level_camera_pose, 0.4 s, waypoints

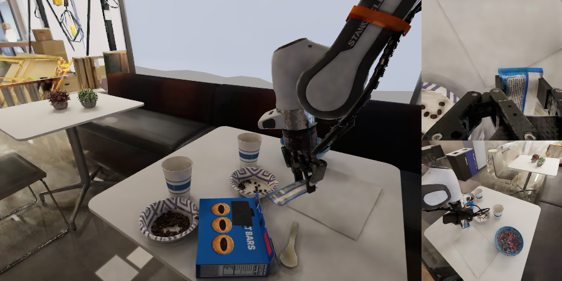R 239 357 500, 22 97 -5, 31 -12 -94, 42. Camera 444, -1 42 91, 100 1 0
R560589375522597495531488406042

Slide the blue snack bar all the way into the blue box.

R557596377520598497531491405003
